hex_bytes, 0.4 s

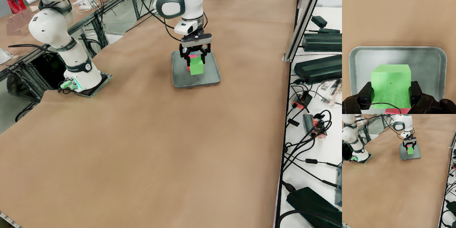R 59 543 794, 3 100 2, -100 3 -7, 52. Camera 642, -9 75 66, 99 12 0

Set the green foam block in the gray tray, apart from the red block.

7E587E9CE7EB7F77FED19
